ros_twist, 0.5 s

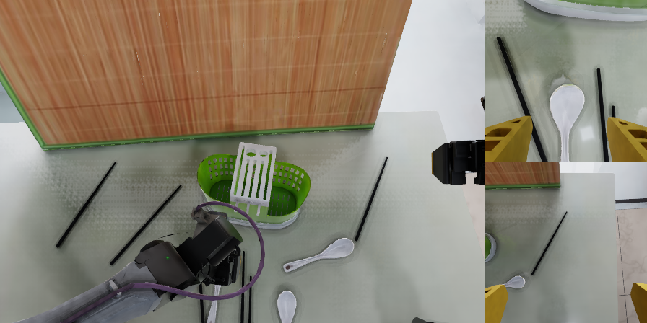R 275 -358 315, 49 -2 -87, -1 -100 1, 93. L 189 72 73, 27 -23 -94, -22 -96 17, 56. Camera 32 22 849, 44 -2 -90, -5 -100 -1

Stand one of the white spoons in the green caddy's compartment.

right_twist: {linear: {x: 0.000, y: 0.000, z: 0.000}, angular: {x: 0.00, y: 0.00, z: 0.00}}
right_gripper: {position: 0.093}
left_twist: {linear: {x: 0.002, y: -0.002, z: -0.003}, angular: {x: 0.00, y: 0.00, z: 0.00}}
left_gripper: {position: 0.056}
